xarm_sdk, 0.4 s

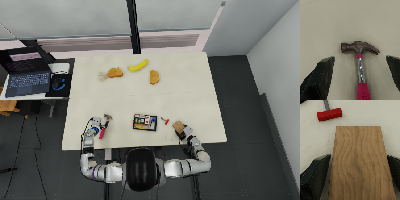R 235 -267 15, 74 44 -52, 51 -86 0, 73. L 321 278 66, 71 -29 -64, -37 -93 1, 66. Camera 68 -35 1104, 35 -2 -94, -7 -100 0
right.set_servo_cartesian([235.2, -266.6, 15.4, -179.5, -58.9, 29.9])
right.set_gripper_position(760)
left.set_servo_cartesian([320.9, 278.5, 65.9, 179.5, -50.5, -21.6])
left.set_gripper_position(686)

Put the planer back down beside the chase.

right.set_servo_cartesian([237.4, -253.5, 53.4, -179.9, -59.2, 35.7])
right.set_gripper_position(753)
left.set_servo_cartesian([303.9, 227.2, 79.0, 178.4, -53.0, -37.6])
left.set_gripper_position(847)
